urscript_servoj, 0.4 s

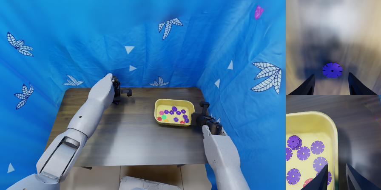R joints 7 -12 11 95 -24 -44 -8, 550 -176 60, 65 16 -75, 9 -99 -13, 26. L joints 17 23 -16 -70 -62 21 82, 583 323 31, 0 1 -100, -97 -26 0, 48. Torso joints -182. Base. Head 10 58. Camera 147 69 844, 53 9 -84, 18 -98 0
servoj([0.1185, -0.2104, 0.1892, 1.6621, -0.4214, -0.7681, -0.1447]) # right
rq_move(180) # right
servoj([0.3008, 0.3950, -0.2813, -1.2166, -1.0770, 0.3662, 1.4254]) # left
rq_move(120) # left
set_torso([-0.182])
set_base([0.000, 0.000, 0.0000])
set_head([0.1784, 1.0041])

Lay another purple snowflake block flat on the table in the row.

servoj([0.2440, -0.2576, 0.1858, 1.8666, -0.4944, -0.8113, -0.2255]) # right
rq_move(175) # right
servoj([0.3084, 0.3856, -0.3873, -1.3649, -1.0699, 0.5311, 1.5259]) # left
rq_move(116) # left
set_base([0.000, 0.000, 0.0010])
